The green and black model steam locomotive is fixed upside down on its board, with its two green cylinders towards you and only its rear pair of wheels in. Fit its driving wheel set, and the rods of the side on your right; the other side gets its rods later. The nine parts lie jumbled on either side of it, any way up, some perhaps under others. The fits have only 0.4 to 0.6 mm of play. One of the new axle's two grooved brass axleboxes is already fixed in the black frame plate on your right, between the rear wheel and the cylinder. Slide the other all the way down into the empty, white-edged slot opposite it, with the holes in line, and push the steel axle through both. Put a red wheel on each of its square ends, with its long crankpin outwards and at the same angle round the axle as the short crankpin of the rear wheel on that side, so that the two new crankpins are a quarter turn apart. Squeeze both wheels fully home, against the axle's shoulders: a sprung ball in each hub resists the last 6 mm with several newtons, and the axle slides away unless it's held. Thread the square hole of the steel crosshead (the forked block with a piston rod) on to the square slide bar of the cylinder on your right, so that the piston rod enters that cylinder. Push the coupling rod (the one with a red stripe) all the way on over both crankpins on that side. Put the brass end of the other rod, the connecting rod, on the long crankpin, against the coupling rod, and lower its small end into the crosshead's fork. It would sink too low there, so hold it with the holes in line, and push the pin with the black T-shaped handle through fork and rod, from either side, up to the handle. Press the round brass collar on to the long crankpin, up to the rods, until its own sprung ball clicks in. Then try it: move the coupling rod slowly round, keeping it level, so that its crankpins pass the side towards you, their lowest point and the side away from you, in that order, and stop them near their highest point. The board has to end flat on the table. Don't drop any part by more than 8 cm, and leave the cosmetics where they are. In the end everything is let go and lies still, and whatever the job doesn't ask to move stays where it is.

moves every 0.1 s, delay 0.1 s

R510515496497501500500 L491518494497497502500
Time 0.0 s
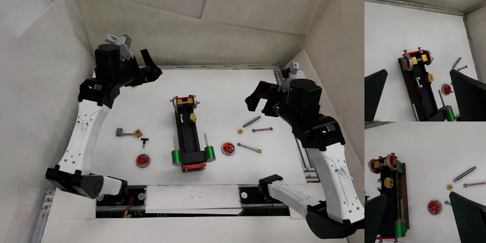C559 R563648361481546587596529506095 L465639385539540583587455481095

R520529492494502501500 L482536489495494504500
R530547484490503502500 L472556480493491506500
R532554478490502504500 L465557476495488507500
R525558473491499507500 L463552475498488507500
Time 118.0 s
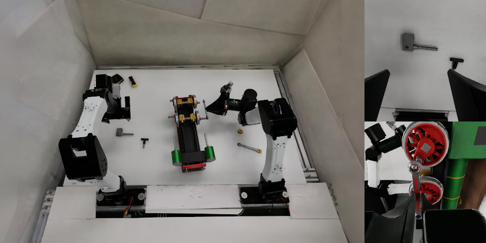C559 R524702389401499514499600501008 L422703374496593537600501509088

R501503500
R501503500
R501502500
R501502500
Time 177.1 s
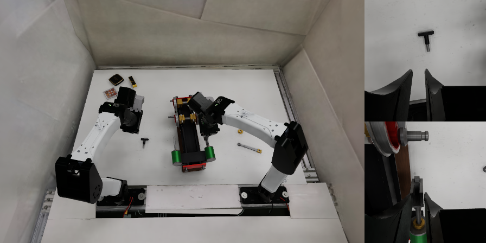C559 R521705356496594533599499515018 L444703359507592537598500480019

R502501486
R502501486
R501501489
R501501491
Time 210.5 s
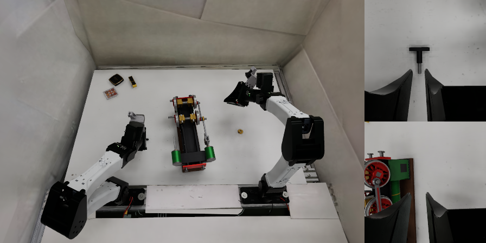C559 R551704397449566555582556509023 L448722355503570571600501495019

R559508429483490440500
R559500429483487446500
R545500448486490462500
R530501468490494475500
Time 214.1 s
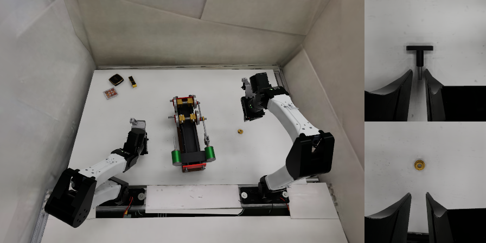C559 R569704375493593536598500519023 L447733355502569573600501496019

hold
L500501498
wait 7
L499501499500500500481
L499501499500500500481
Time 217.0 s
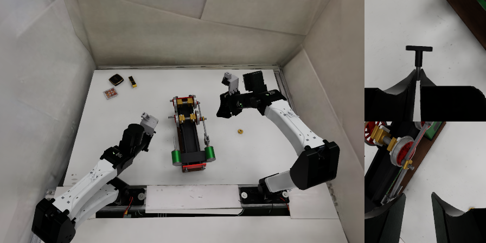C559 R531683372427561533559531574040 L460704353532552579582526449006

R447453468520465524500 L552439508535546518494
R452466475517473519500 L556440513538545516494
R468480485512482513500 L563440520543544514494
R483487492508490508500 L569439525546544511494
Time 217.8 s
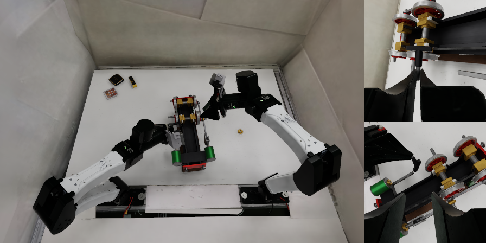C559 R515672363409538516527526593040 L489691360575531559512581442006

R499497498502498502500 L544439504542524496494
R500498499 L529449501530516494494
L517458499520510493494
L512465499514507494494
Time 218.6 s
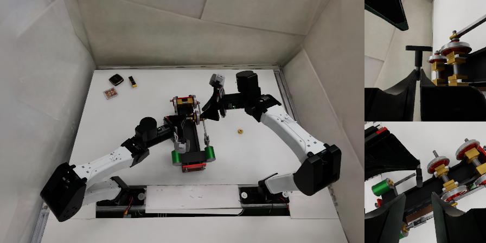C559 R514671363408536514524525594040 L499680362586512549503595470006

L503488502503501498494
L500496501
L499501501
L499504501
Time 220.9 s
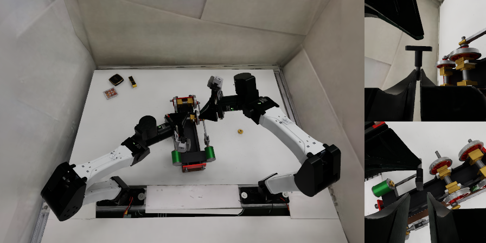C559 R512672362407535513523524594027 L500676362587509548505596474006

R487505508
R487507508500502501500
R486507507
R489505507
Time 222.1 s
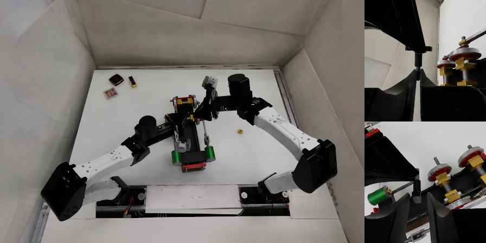C559 R507675364407535515524524594027 L500676362587509548505596474006

hold
hold
R500499500500500500473
R500499499500500500473
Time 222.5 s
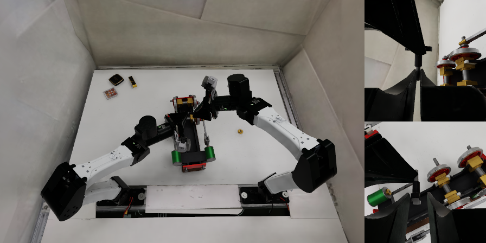C559 R507675364407534515525524594022 L500676362587509548505596474006

R500499499500500500483
R501499500500500500490
R501499500500500500490
R500499500500500500490
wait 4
L500499500500500499514
R501499500 L499499500500500499514
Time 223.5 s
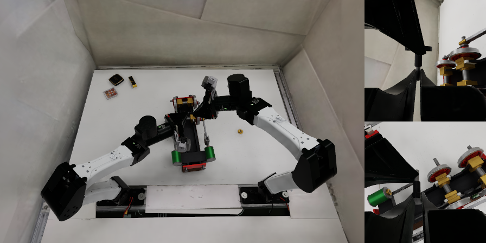C559 R507674364407534515525524594010 L500676362587509548505596474006

L499499500500500499512
hold
R501499500 L485498493499499500500
L470498486
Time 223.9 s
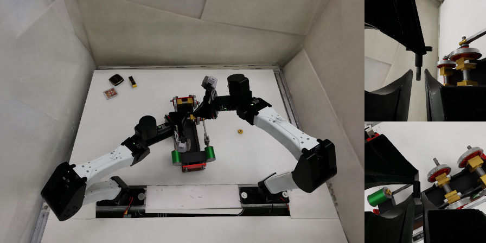C559 R507675364407534515525524594010 L500676362587508548505596474019

R518510499507495496490 L475502489484496499505
R534520498513489492490 L487514495467495499505
R548527493520483490490 L509531504450493500500
R555531487524478490490 L519537511441488500500
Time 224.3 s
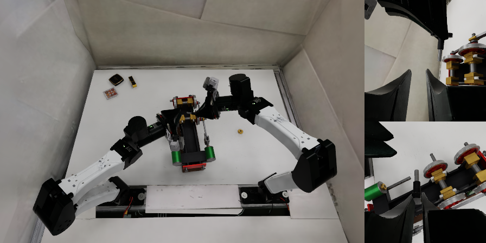C559 R512677365409538515523518596010 L494669360586506551513593467023

R552527475526474494490 L521540508438483500500
R547522468528471499490 L519540502438479500500
R540519465528472504490 L516536497440475500500
R535517465528474508490 L514536495441471501500
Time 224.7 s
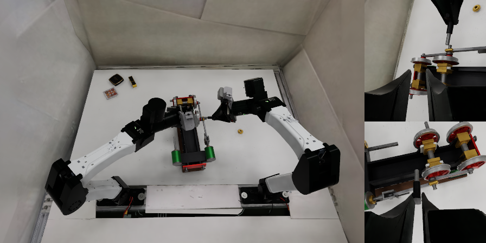C559 R530686363410543508504490599010 L505673366579533552526559423023

R527523466528478512490 L512537489442467503500
R522528468527481515490 L511537486444464504500
R514534470525485516490 L509535481447460506500
R507534473524489517490 L506534478450457508500
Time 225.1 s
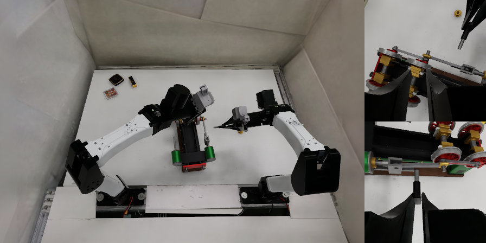C559 R540694357407537503491469595010 L513677366567554551547521415023

R494530480518492515490 L504533475454453509500
R485525487512495512490 L501532473458450511500
R485509497510496510490 L497532472464446513500
R488496501507497508490 L495531472468444515500
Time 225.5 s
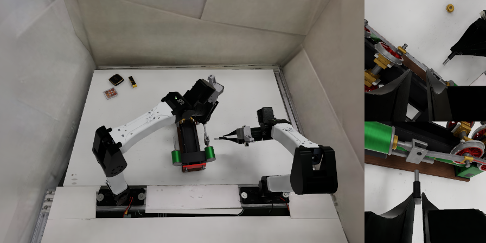C559 R541707351405530501487455589010 L522682363547575546578491438023

R492489501504498508490 L490531472475442517500
R494491496500498507490 L485531472481441519500
R494493493498498507490 L477537481487451518500
R494494491497498506490 L470541491492461517500
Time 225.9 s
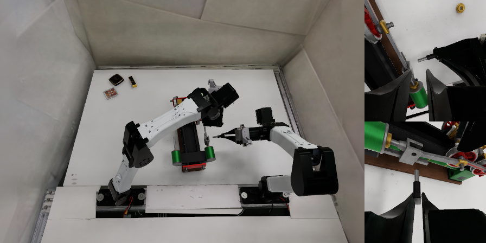C559 R539707353404527503488448585011 L530689357515589543599487491023

R495496491497498505490 L466532496495475515500
R497497493497498504490 L471519500498484512500
R499499496498499502490 L475513499498492511500
R500501497 L477512499498495511500
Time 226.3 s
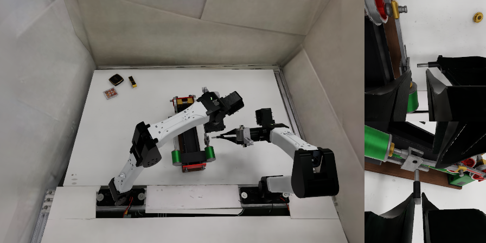C559 R538705352403522501489449586011 L528694356504591542599491510023

R501502498 L477512498497497511500
R501503499 L478512498497498511500
R501503499 L480511498497499510500
R501502500 L484508499498499508500
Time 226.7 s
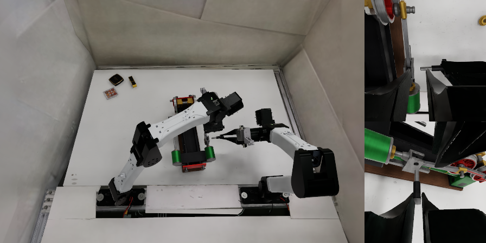C559 R538705351402522501489450586011 L526695356500591541599495512023

R501502501 L489506498499500505500
R501502501 L495502499
R501502501
R500501502 L502495500
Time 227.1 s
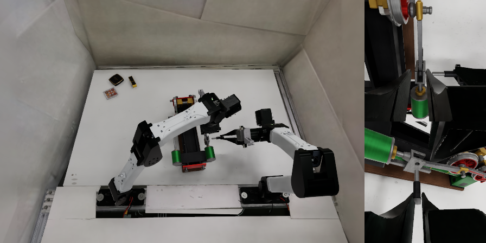C559 R538705351403522500489451586011 L522698356493592539599502513023

R500501502 L503495501
L503495500
L503495500
L503495500
L503495500
L503495501
L503495501
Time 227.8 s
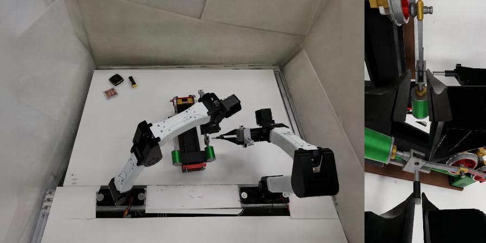C559 R538705351402522501489450586011 L522699356492592539599502513023

L503495500
L503495500
L502495500
L502496500
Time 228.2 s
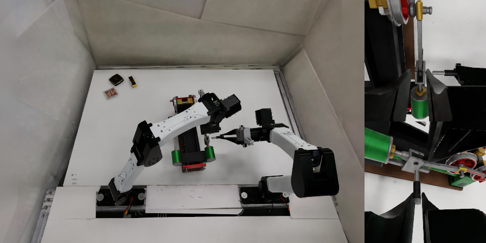C559 R538705351403522501489450586011 L522698356493592539599502513023

L502496500
L501496500
L501497499
L501497499
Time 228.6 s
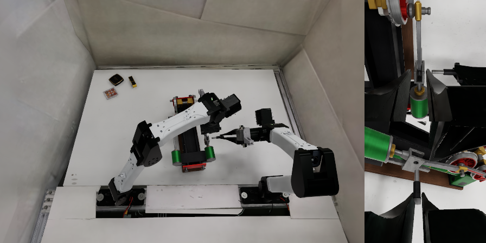C559 R538705351403523501489450586011 L522698356494591540599501513023

L501498500
L500499500
hold
L499502499
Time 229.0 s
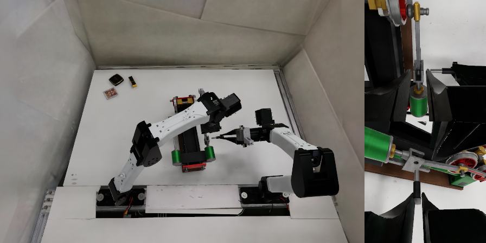C559 R538705351403523501489450586011 L523697356495591541599500513023

L499502499
R497499499 L499506501
R493498498501499500490 L499511503
R493497498 L499515505
R494494501503500500490 L497518506
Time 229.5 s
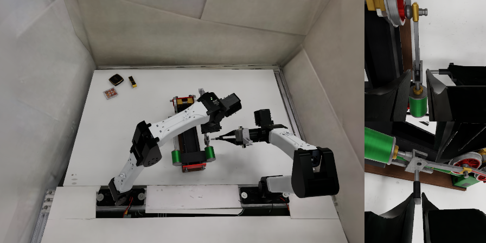C559 R537707350403523499488452587011 L523697357495591541599499513023

R497492504504501500490 L497516506
R498493504504501500490 L497515507
R499495503503501500490 L497513507
R499495503503501500490 L497514506
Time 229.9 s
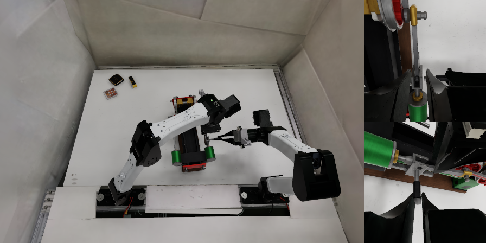C559 R535706350403523499488452587011 L523701358495591541599500512023

R499495502 L496514505
R499494503503500500490 L496515505
R500495502503500500490 L496513504
R500497502 L496509504
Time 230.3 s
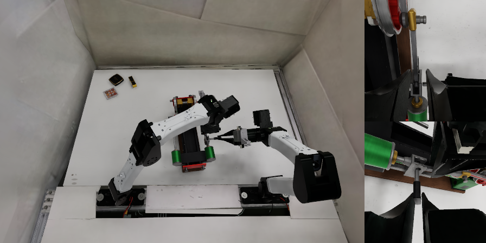C559 R535705350403523500488451586011 L523703359495591541599500512023

R500498502 L496507503
R500498502 L496507502
R500498502 L495507502
R500498501 L495507501
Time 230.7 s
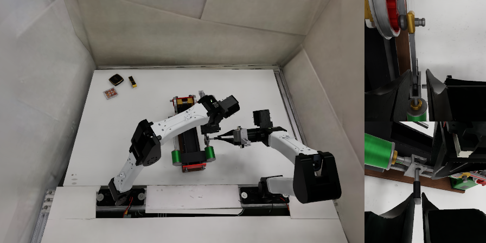C559 R535705350403523500488451586011 L523703359496591541599499512023

R500498501 L496506501
R500498501 L498504500
R500498501
R500498501 L501502499
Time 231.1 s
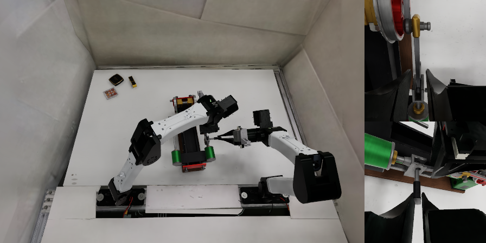C559 R535705350403523500488450586011 L522705360494591541599500513023

R500498501 L500501499
R500498501
R500498501
hold
hold
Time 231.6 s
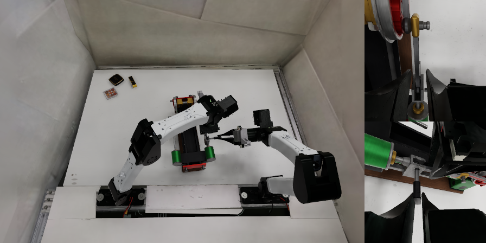C559 R535705351403523500488449585011 L522705359495591540599500513023

hold
hold
L500501500501500500495
L500501500501500500495
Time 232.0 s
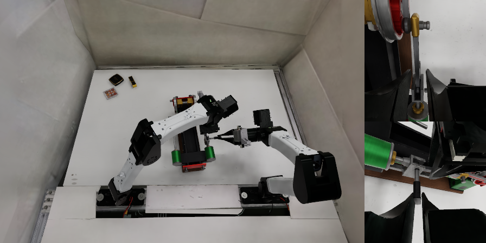C559 R535705351403523500488450586011 L522705359494591540599500513023

L500500500501500500495
L501497501501500499495
L501497501501500499495
L501497501501500499495
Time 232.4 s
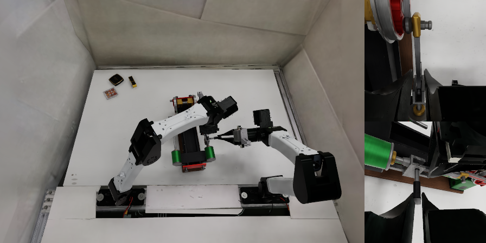C559 R535705351403523500488450586011 L522706359494591540599501513015

L501498500501500499495
L500499500501500500495
L500500500500500500495
L499501500500500501495
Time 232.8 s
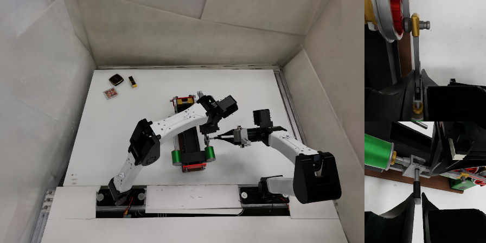C559 R535705351403523500488450586011 L522705359495591541599499513009

L499502500500500501495
L500501500500499501495
L500502500500499501495
L500502500500499501495
L500501500500499501509
hold
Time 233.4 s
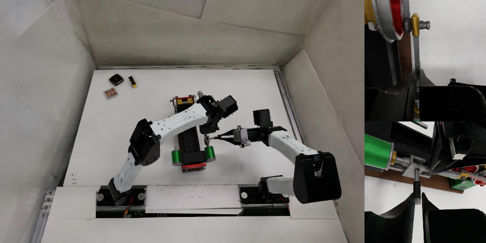C559 R535705351403523500488450586011 L522705359495591541599499513005

hold
hold
hold
L500500500
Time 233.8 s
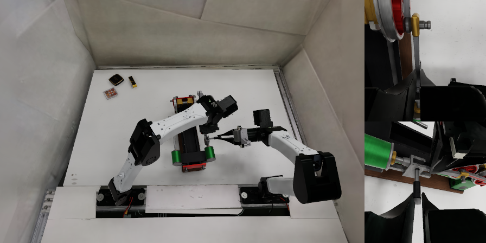C559 R535705351403523500488450586011 L522704359495591541599500513006

hold
L500501501500500500500
L500500501
L500499500
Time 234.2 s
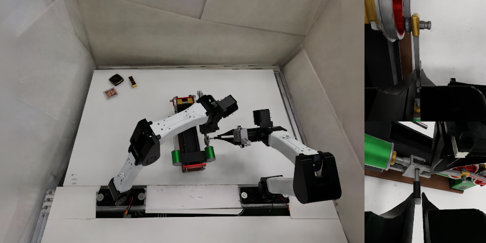C559 R535705351403523500488450586011 L522704359495591541599500514006

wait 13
R498500500
hold
hold
hold
R492501498
R491501498
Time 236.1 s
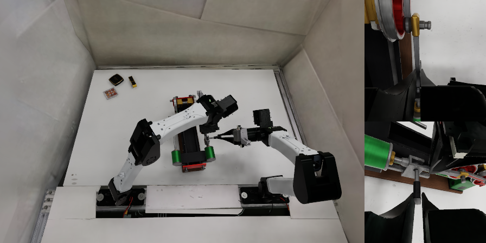C559 R535704351403523500488449585011 L522704359495591541599500514006

R491502497
R493502496
R494502495500497502490
R496501494500496502490
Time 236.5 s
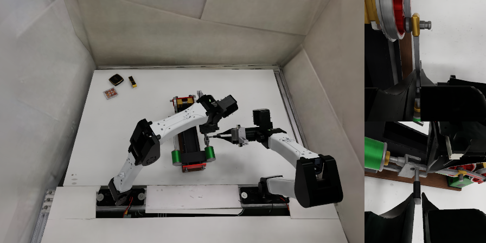C559 R534705352403526504490449586011 L522704359495591541599500514006

R497501493500496502490
R497501493500496502490
R498501493499496503490
R498501493498496503490
